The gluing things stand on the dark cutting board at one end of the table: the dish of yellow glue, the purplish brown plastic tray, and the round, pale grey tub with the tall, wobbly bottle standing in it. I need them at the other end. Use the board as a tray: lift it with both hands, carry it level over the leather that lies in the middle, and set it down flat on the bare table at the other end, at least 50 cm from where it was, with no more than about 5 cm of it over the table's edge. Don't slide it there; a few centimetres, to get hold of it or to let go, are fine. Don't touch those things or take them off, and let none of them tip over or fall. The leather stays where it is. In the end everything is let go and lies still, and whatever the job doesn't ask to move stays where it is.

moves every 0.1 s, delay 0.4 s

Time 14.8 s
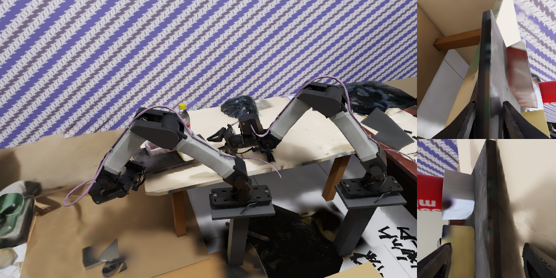C538 R501685481411536527537593497061 L436687453515536592529409531023

R485505503 L503506499497502500500
R486508503 L502506499
R485509503 L503506499
R485507503 L503506499
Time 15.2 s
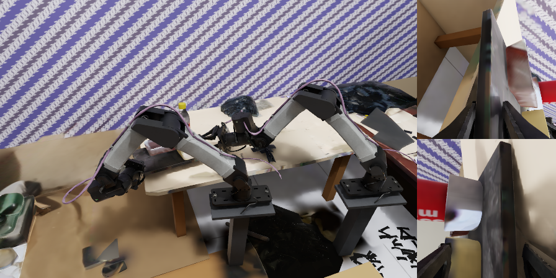C538 R495683483411535528536593498061 L436686453516538591528410532023

R487505502 L502506499
R493504501 L502505499
R497504499501499503500 L502505499
R499503499501499503500 L502505499
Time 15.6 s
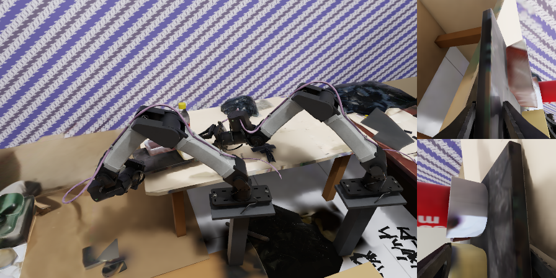C538 R492684484411537527538593497061 L436686453516538591528410533023

R499503499501499503500 L502505499
R498502499501499503500 L502505499
R497499500501499504500 L502505499
R497499500501499504500 L502505499
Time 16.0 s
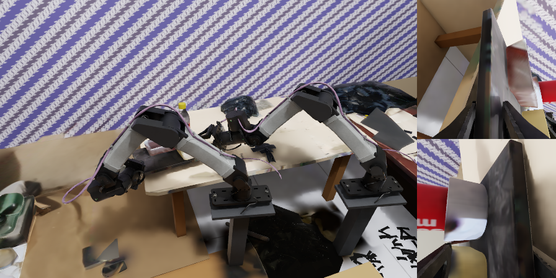C538 R492685484412538527539592497061 L436686453516538591528410533023

R497499500501499504500 L502505499
R497499500501499503500 L502505499
R497500500501499503500 L502505499
R498503500 L502505499
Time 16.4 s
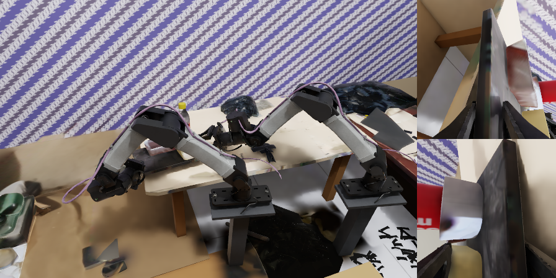C538 R492685484412538527539592497061 L436686453516538591528410533023

R498504500 L502505499
R499504500 L502505499
R499503500 L502505499
L502505499
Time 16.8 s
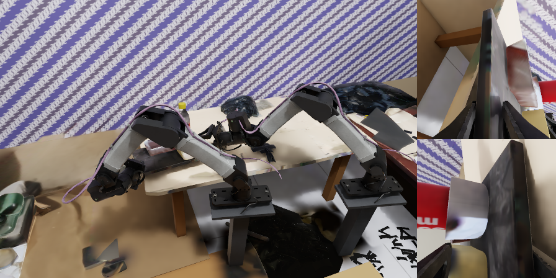C538 R492684484411536528536593498061 L436686453516538591528410533023

L502505499
L502505499
L502505499
R501500500502499499495 L502501499503501501506
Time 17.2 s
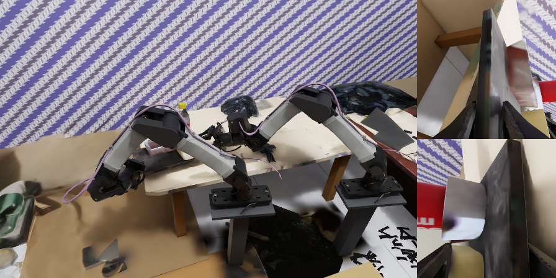C538 R491685484410535527536593498061 L436686453516538591528410533023

R502500499504499498495 L501496498508500503500
R502500499505499497492 L501492498513500504500
R503500498506499497492 L499486499518498504500
R501498498505499498492 L497485500519496504500
R499496497505499499492 L496484501518495504500
R498495497504499500492 L495482503516494504500
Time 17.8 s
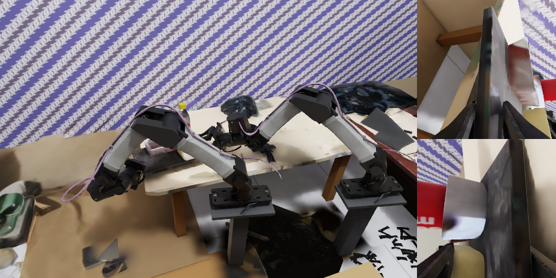C538 R492686484411536527537593500055 L437687453519540590530411533023

R498494497504499501492 L493482505516494505500
R497492497503499501492 L493482506516494505500
R497491497503499502492 L493482506516494505500
R496490496503499502492 L493482506516494505500
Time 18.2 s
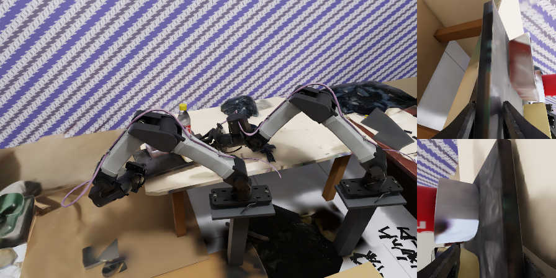C538 R492687484412538528540592502043 L438688451521538590530410531023

R496489497503499503492 L493482506516494505500
R495487497503499503492 L492482506516494505500
R494486497502499504492 L492482506515494505500
R495482498503499506492 L493479507517494504500
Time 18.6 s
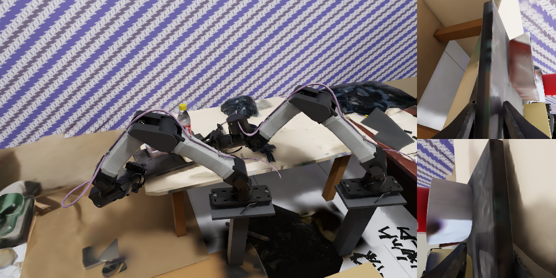C538 R493689484412539528542591502032 L438688451521537590530410530023

R496479500504499509495 L494475509518493504500
R499475502505499511495 L494472510519493504500
R501472504506499512506 L494468511520493504500
R502470505507499513500 L494466512521493504500
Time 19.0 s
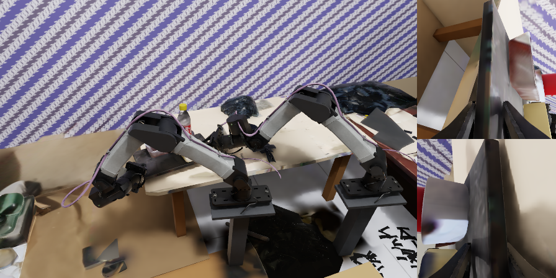C538 R493689484413540528542591503027 L438688451521537590530409530023

R503468507507499513500 L494464513522492503500
R502470506506499511500 L492467512521491502500
R500472506505499509500 L490470512520490501500
R498473505504498507500 L489472511518489500500
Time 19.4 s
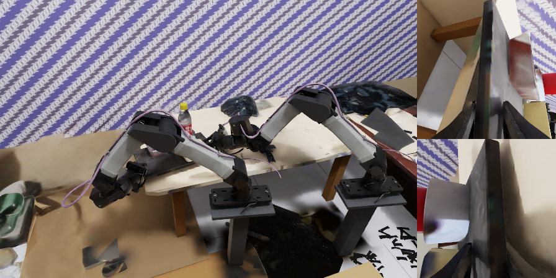C538 R494688484411534530537593505026 L439687451523535591531409528023

R497474505504498507500 L488474511518489500500
R497474504504498507500 L488474511518489500500
R497474505504498507500 L488474511518489500500
R497475504503499506500 L487474510517488500500
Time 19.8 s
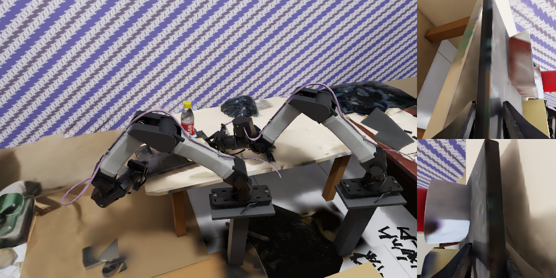C538 R495687485410530531534594506025 L440685452524534591533409525023

R496476502503499506500 L486475510516488500500
R495476501503499506500 L484476508515488500500
R495477500503499505500 L484477508514488499500
R495479499503499505500 L484479507513488499500
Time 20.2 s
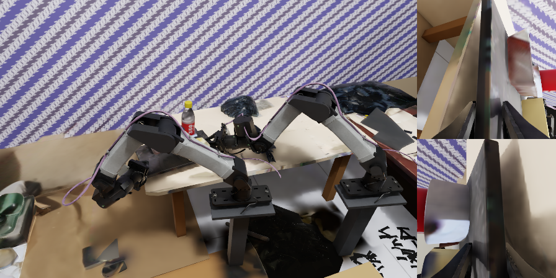C538 R496687486410530530533594507025 L441685452525531592534408522022

R495481498502499504500 L484482506511489499500
R495484497502499504500 L485485505509490499500
R496487497501499503500 L486489504507491500500
R496490497 L487492502506493501500
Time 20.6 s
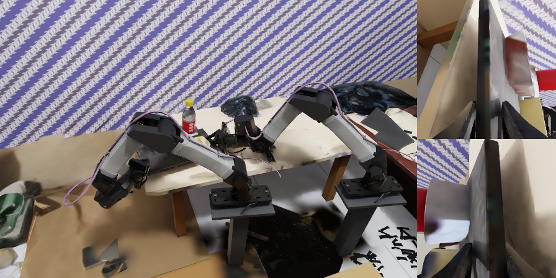C538 R496685487409528531532595508025 L441682453523526594534408518022

R497493497 L489494502505494502506
R497495498 L491496501503496502500
R498497499 L493498500502497502500
R499498500 L495500499501498502500
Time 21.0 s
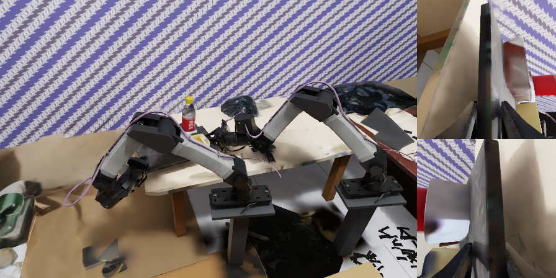C538 R496682487409526531530595509025 L440680454519521596530406515020

L496501499
L497501499
L497501499
R500499501500500500506 L498501499
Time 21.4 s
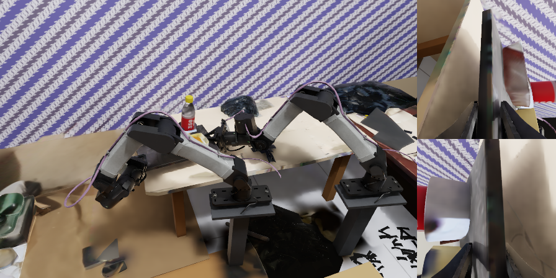C538 R495681486408525531529595510025 L438678455516518597529405513020

L498501499
L498501499
R499494501 L500497500
R499488499 L501492501
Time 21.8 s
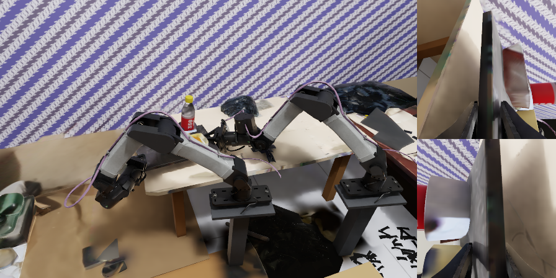C538 R495681486408525530529595510025 L438678455516518597529405513020

R501478500501500501500 L504483503
R503469501 L506474504499501503500
R509461504502499503500 L513463508499502504500
R514456507502498503500 L520456512498503504500
R524455514502498504500 L529455519499503504500
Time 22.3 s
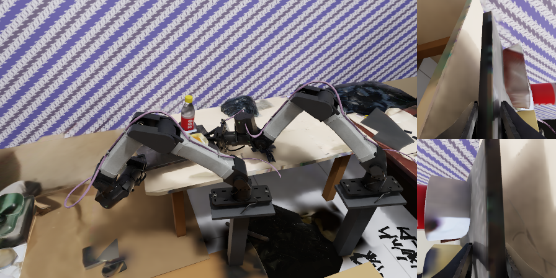C538 R495680486408526530530595509024 L438678455515518597528405513020

R530456519502498504500 L535457524499503503500
R534465520501498504500 L538466526500503501500
R534473520500497504500 L538473526
R524486512499497503506 L527486518498503499500
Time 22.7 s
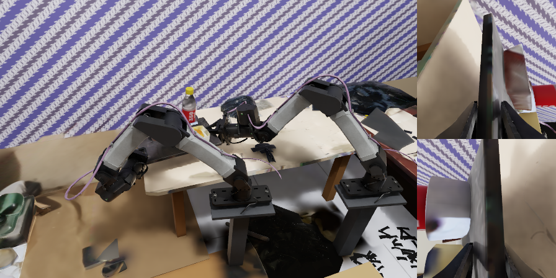C538 R499668488408524530528595510024 L441667457513517598529405513020

R522493510498497502500 L524491516498502498500
R522495509498497503500 L522493516499502498500
R525497509498497503500 L525492516500501499500
R524495510498497504500 L523488518501501500500
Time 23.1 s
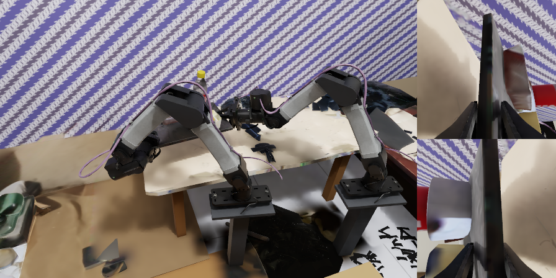C538 R510657496407520530525596511022 L453656464514514598530405510020

R520494508499497505500 L518488517502501500500
R517495507499498505500 L514488515503501500500
R515496505499498505500 L511490514504501500500
R515496504499497505506 L511489513504500501500
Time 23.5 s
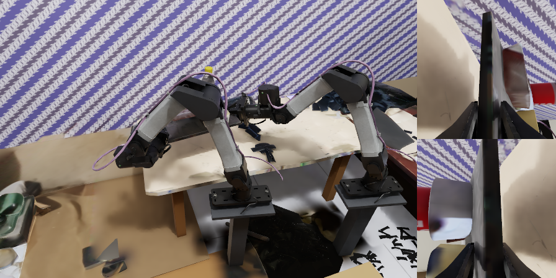C538 R517657500407521529524597509022 L460656468516515598527404511019

R515496504499497505500 L510488513504500503500
R515496504499497505500 L509485514504501504506
R515498503499497505500 L508485514504501505500
R516500503499497504500 L509486514504501506500
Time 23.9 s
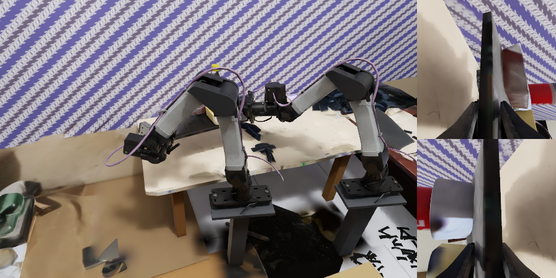C538 R523656503406519529523597508021 L466656471516515598522403511019

R519501504499498504506 L511486515505500507500
R521500504498498504500 L512485517505500509500
R526500506499498504500 L515483520505501510500
R529501507499498504500 L517480522505501512500
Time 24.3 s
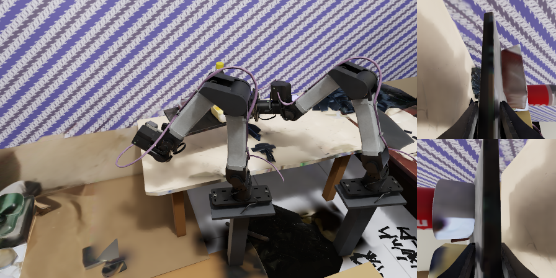C538 R528655506406517529520598508019 L471656474516513598517402510018

R534501507499498503500 L522479525506502513506
R538502506499498502500 L526479526506503514500
R529502502499498502500 L517480521506501514500
R529501500500498501500 L518478521507501515500
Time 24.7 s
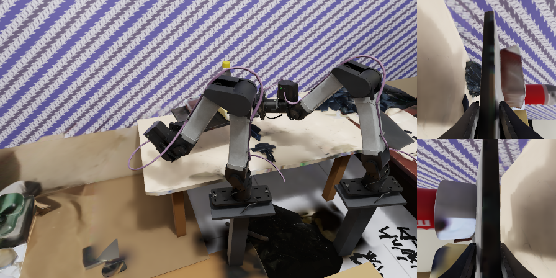C538 R536655510406515531518598507018 L479656479521511597513401508017

R530501499 L520479522508502516500
R534503499500498500500 L524480524508503516500
R537503499501498500506 L528480525508504515500
R538504497500499499500 L529479525509504515500
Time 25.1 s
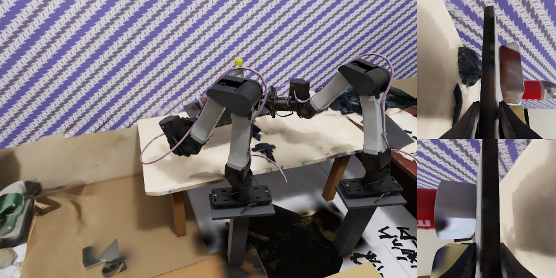C538 R547655513407515534517598505018 L489656484529510595511401507016

R538504495500498499500 L530479525510504515500
R539506494500498498500 L531478524511504515500
R538509492500498497500 L532478524512504514500
R537511490499498496500 L531477523513504514500
